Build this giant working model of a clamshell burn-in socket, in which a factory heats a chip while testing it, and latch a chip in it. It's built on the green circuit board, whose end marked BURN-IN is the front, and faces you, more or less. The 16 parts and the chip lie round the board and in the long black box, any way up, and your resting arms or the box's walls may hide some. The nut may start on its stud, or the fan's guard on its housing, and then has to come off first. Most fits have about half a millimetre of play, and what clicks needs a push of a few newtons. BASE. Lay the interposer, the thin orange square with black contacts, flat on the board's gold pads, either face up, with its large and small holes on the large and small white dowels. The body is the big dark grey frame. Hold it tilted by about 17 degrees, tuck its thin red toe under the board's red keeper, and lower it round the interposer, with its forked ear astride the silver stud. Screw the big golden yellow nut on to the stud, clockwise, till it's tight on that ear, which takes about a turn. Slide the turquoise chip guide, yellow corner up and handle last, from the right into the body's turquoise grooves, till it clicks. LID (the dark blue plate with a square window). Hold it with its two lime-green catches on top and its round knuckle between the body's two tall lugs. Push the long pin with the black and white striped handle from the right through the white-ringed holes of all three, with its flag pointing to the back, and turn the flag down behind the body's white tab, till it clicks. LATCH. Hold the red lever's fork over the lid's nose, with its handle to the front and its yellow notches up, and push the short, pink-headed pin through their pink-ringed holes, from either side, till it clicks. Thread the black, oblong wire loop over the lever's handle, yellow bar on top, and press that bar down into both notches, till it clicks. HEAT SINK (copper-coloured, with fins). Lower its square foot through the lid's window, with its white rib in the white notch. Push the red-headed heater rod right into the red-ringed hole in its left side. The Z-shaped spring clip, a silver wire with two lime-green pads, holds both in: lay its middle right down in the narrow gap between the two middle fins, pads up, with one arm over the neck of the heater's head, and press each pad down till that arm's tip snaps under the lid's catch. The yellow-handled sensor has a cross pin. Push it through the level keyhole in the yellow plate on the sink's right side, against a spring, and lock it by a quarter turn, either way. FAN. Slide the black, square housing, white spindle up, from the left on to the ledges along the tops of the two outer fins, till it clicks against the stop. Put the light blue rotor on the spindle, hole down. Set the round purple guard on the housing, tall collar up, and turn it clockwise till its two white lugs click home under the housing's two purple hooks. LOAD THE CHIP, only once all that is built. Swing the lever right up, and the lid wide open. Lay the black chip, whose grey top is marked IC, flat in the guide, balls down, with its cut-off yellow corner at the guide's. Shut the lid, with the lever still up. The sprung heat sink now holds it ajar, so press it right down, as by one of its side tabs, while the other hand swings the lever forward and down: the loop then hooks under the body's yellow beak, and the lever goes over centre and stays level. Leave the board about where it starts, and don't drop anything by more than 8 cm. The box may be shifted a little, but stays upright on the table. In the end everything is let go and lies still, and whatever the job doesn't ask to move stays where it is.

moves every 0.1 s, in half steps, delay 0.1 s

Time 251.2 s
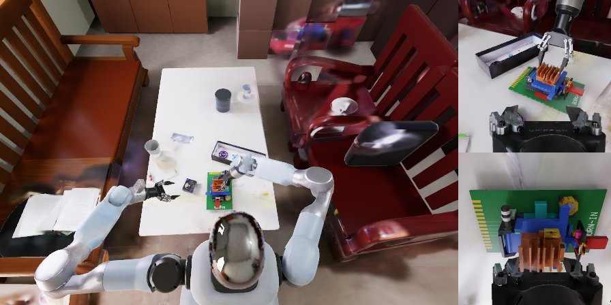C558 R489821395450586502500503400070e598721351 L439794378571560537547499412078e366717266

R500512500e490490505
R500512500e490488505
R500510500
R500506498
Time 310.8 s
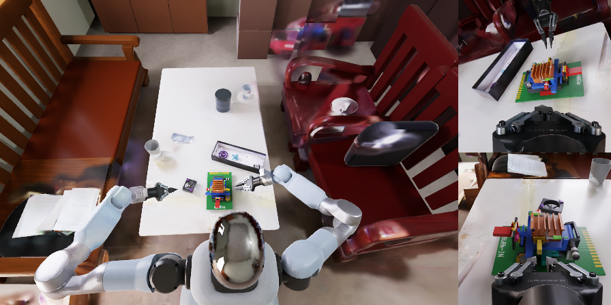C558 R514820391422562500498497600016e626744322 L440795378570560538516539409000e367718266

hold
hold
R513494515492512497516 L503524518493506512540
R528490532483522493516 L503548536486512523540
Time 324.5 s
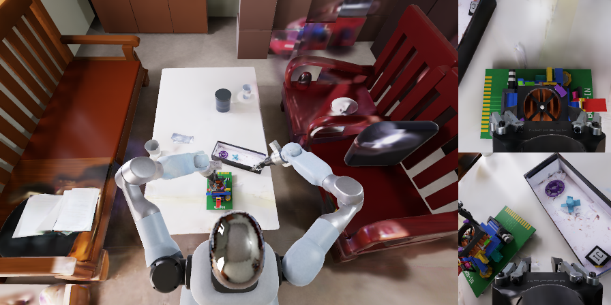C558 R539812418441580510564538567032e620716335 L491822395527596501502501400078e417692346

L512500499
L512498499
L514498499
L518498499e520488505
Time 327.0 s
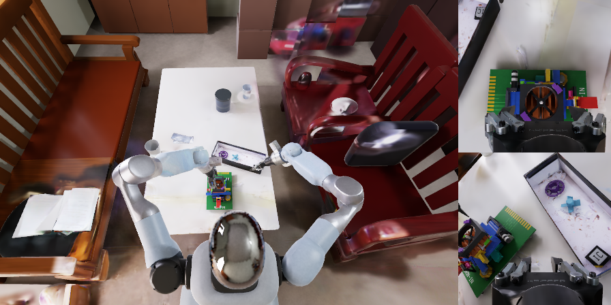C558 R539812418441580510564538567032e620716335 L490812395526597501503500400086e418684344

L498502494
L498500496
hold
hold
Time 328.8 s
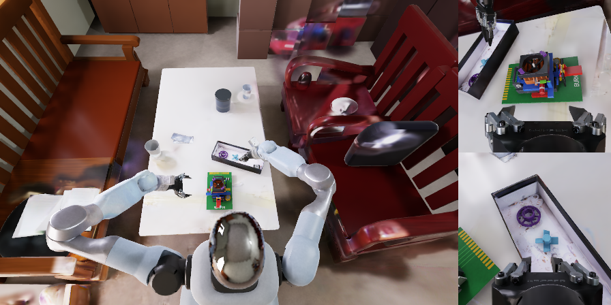C558 R523825447462585535571503570032e596718352 L454800382560575528509529405086e372697293

R488520529507502492500 L463486489509498487500
R497508512 L466488497509498491500
R506502504e488484505 L468486494509500491500
R504504500e488480505 L466490495507496490500
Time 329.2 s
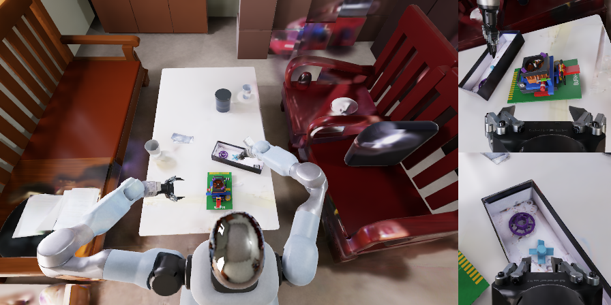C558 R521828450464585538572500569032e591719355 L447797379566568533511534407086e367707278

L472490498507498492500
L478490498507498492500
L480492500504498494500
L486494501504500496500
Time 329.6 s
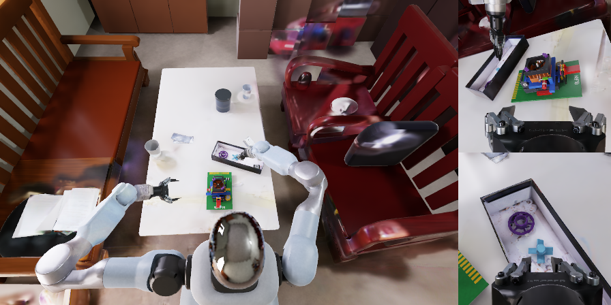C558 R521828451465585538572499569032e589717355 L443796378569564535514536408086e366715270

Re488482505 L486492503
Re486480505 L486494501504498496500
R502498502 L486492503504498496500
L486494501502500496500
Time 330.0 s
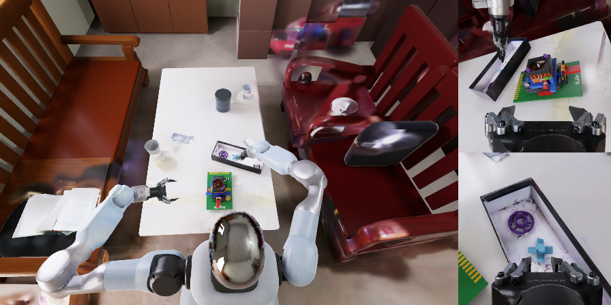C558 R521828451465586538572499569032e588716356 L441795377570561537514538409086e367720266

L492494503
L494496504
L498496504
L498498504
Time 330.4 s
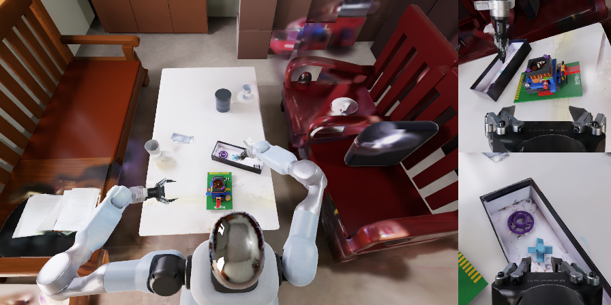C558 R521828451465586538572499569032e588715356 L440795377571560537515538409086e367721265

L498498504
L498498504
hold
hold
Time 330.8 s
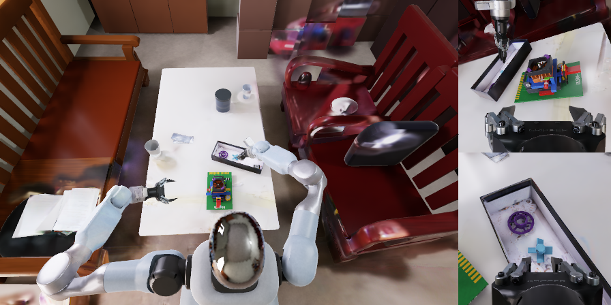C558 R521828451465586538572499569032e587715356 L440795377571560537515539409086e367721265

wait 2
R491518511
R483532519
R485540517
R493534516
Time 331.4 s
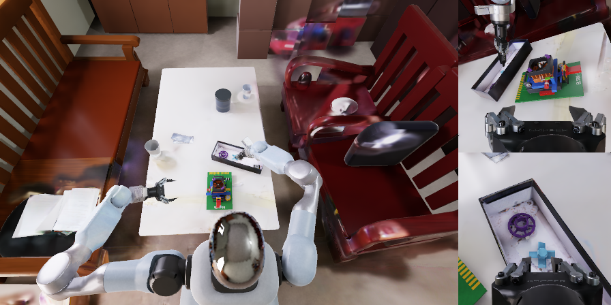C558 R518831453464585538572499570032e584718357 L440794378571560537515539409086e367721265

R495526516
R495522512
R497518508
R502514504
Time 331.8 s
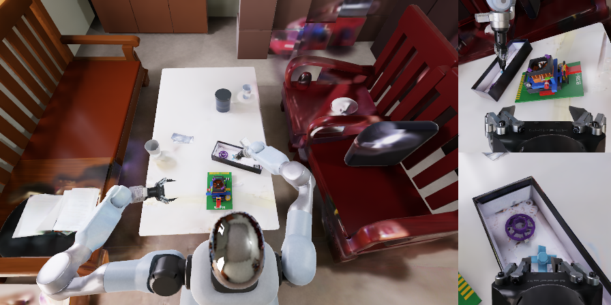C558 R516836456464585538572499569032e579723358 L440794378571560537515539409086e367721265

R502512504
R500512504
R498514502
R498514502
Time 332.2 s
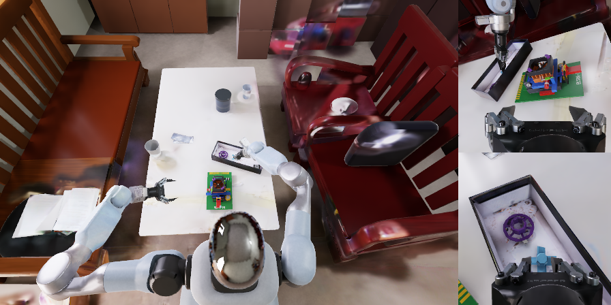C558 R516838457464585538572499569032e577725358 L440794378571560537515539409086e367721265

R498514502
R502510502500500500467
R504506500500500500467
R504504500500500500479
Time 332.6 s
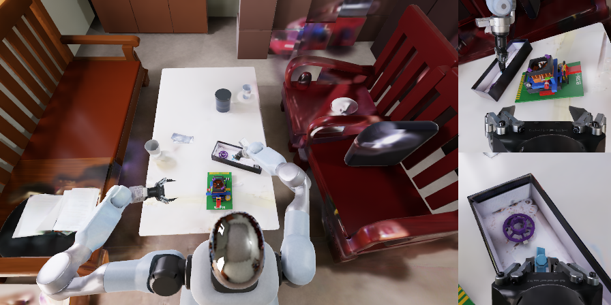C558 R515839457464585538572499569020e575727359 L440794378571560537515539409086e367721265

R502504498500500500482
R502504498498500500482
R502504498498500500482
R502504498
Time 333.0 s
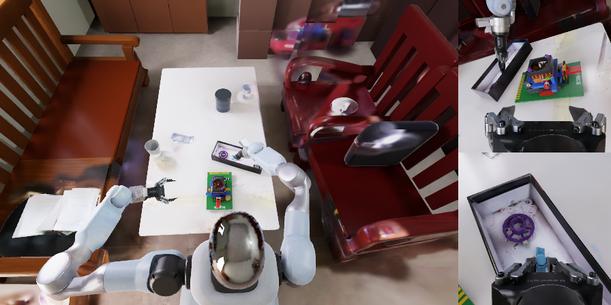C558 R515839457464585538572500569018e575727359 L440794378571560537515539409086e367721265

R500504498
R500502498
R500502498
R500502498
R500502498
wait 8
R500468498
R500434498
R494406506
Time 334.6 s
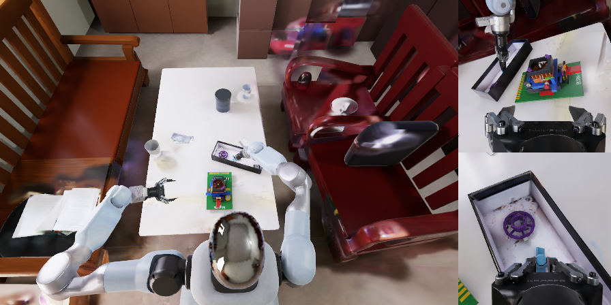C558 R517836456465586536572500569018e577723358 L440794378571560537515539409086e367721265

R487398507
R477422480502488502490
R469442458502480502490
R470458452502480502490
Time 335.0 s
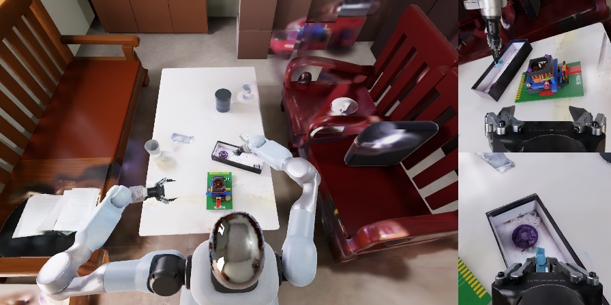C558 R514822453463586535569500573018e582713357 L440794378571560537515539409086e367721265

R468466447502478502490
R466470441502474502490
R467472437502474502490
R468470439502474500490
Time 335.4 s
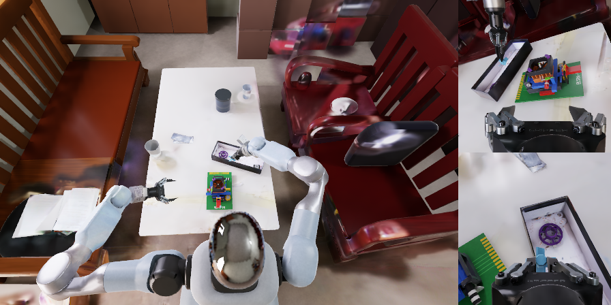C558 R509817441458586528556500583018e587707356 L440794378571560537515539409086e367721265

R467470437502474500490
R466470439502474502490
R469472437502474502490
R469472437502474502490
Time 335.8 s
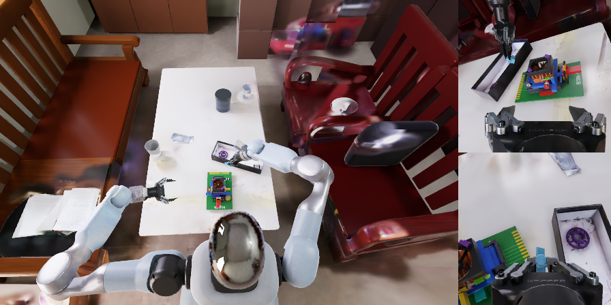C558 R503813428454586520540500592018e589701354 L440794378571560537515539409086e367721265

R467472437502474502490
R466472439502476502490
R467470437500474502490
R469472437500474500490
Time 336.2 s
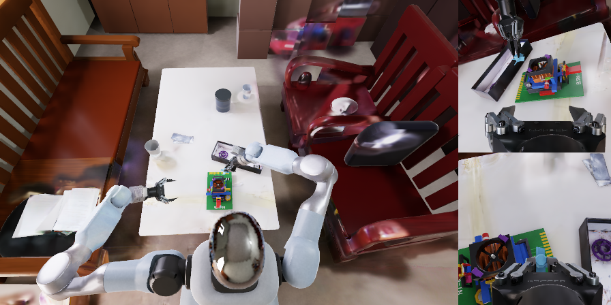C558 R497810414451586511522500597018e590696352 L440794378571560537515539409086e367721265

R470472442502476500490
R470474444502476502490e506488494
R473478454502480502490e506494494
R476480466502486504490
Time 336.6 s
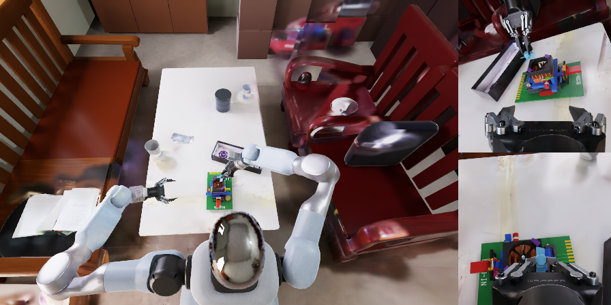C558 R493806402450587503505500600018e590692351 L440794378571560537515539409086e367721265

R482484475500490502490
R485492487502492502490
R486502493502494502490
R490506493
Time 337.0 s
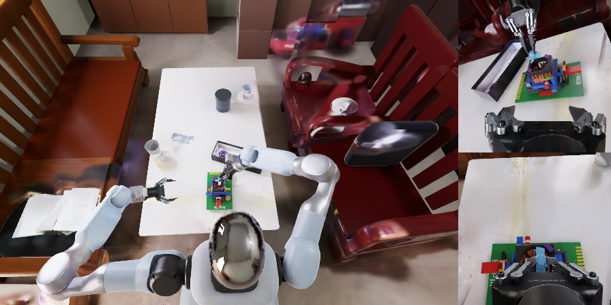C558 R491806397450587499499501600018e590692351 L440794378571560537515539409086e367721265

R492506495502496502490
R492504497
R492504495
R492504495500496502490
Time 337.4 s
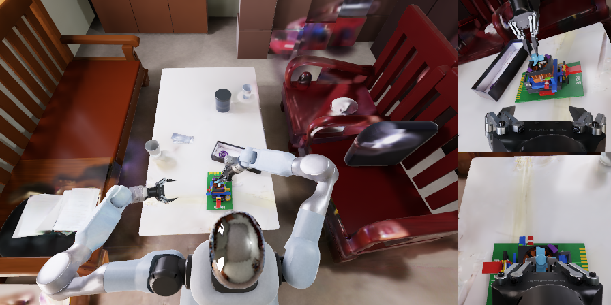C558 R490808396450586498497500600018e589693352 L440794378571560537515539409086e367721265

R492504495
R494500502
R496496504
R496494504
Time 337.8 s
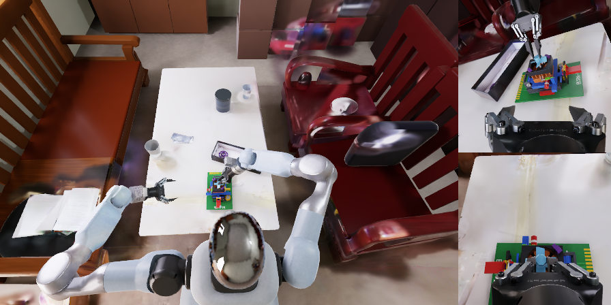C558 R489810394450586497496501600018e589694352 L440794378571560537515539409086e367721265

R496494504
R496494504
R496494504
R498494504
R498496502
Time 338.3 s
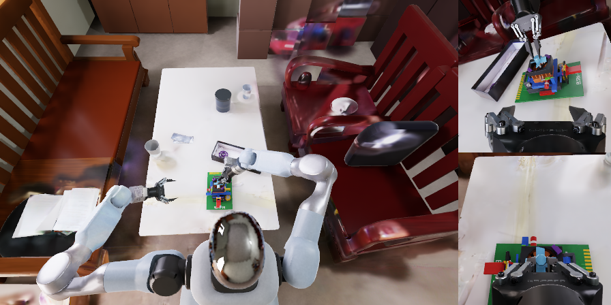C558 R489810394449586497496501600018e589694352 L440794378571560537515539409086e367721265

hold
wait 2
R500504502
R502508502500500502490
R502512502
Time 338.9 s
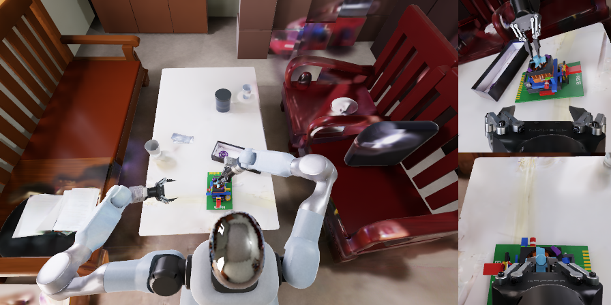C558 R488810395449586497495500600018e589694352 L440794378571560537515539409086e367721265

R504514504498500502490
R504508504
R504504504
hold
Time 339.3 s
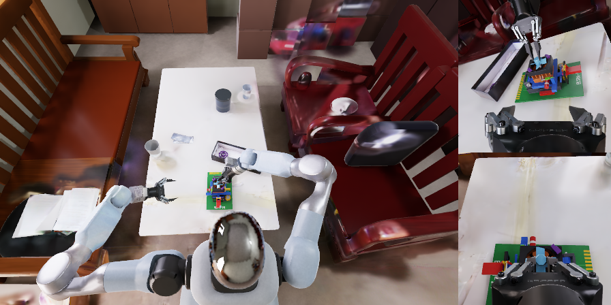C558 R489811395448585496495501600018e589696353 L440794378571560537515539409086e367721265

hold
R502506500
R502512500
R500514500
R500514502
R500514500
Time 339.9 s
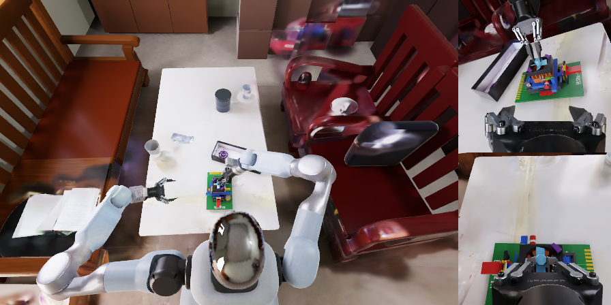C558 R489813395448585496495501600018e589697353 L440794378571560537515539409086e367721265

R502514500
R502512500
R502512500
R502510500
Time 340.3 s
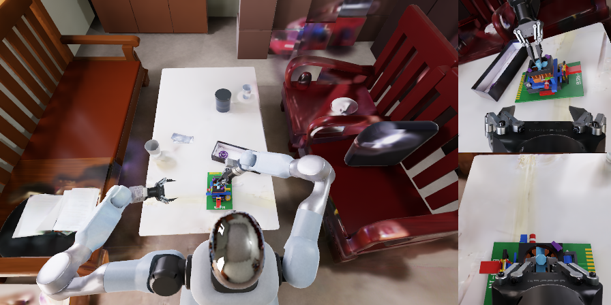C558 R489815395448585496495501600018e588698354 L440794378571560537515539409086e367721265

R502506500
R502506500
R502506500
R502506500
R500500500
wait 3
R500500500500500500514
R500500500500500500510
R500500500500500500508
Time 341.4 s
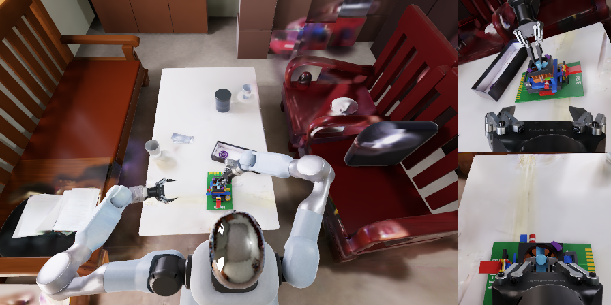C558 R489815395447585496495501600026e588698354 L440794378571560537515539409086e367721265

hold
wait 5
R506490500
R512482501
R526456502
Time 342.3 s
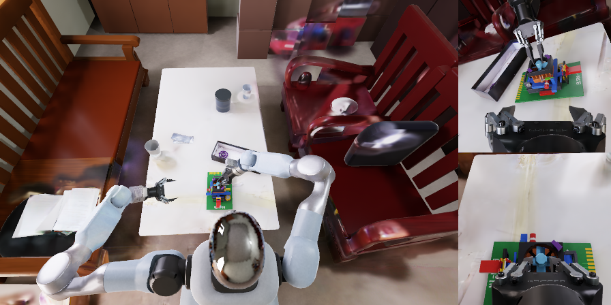C558 R489814395448585496495501600027e589697353 L440794378571560537515539409086e367721265

R538436501
R526454502
R508486499e515500493
R501502492e508508499
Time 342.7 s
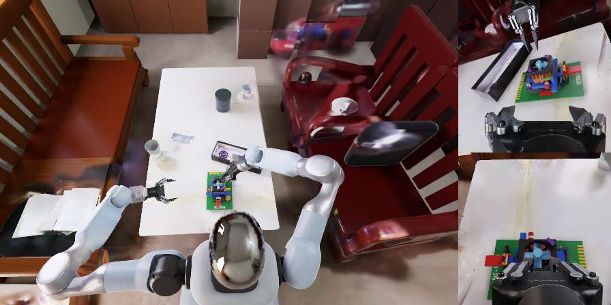C558 R495805396448585497495501600027e594692350 L440794378571560537515539409086e367721265

R498500496
R498498498
hold
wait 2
R527492494498508504513 L518504523496490500460
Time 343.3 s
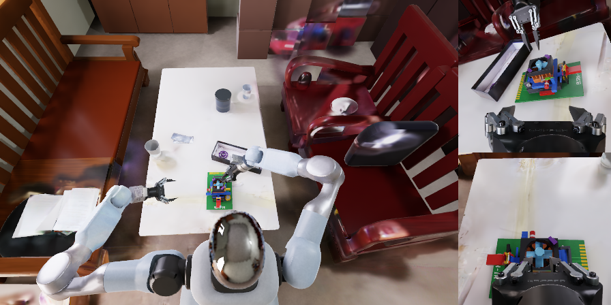C558 R495806396448585497495501600027e596693349 L440794378571560537515539409086e367719266

R555486488495518508513 L535508547490482501460
R571484487493522508510 L547516546486482503468
R541492487496512504500 L529518520490490503487
R541490489496512504500e551514466 L529520518490492501500
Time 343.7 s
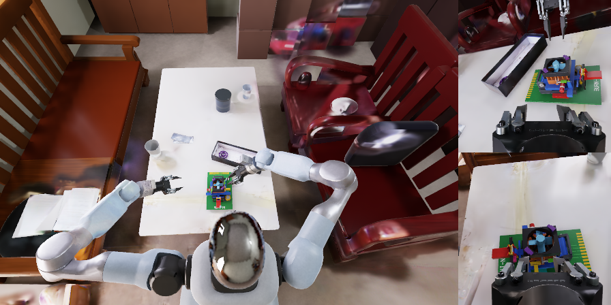C558 R504803394444583500506504600040e607693343 L445795387566562542526534410047e368706280

R557486486494518506500e570518451 L535518543490482501500
R571486487493522508500 L542520551488482503500
R537490489496512506500 L530516522492490501500
R541490491496512504500 L526516528494490502500
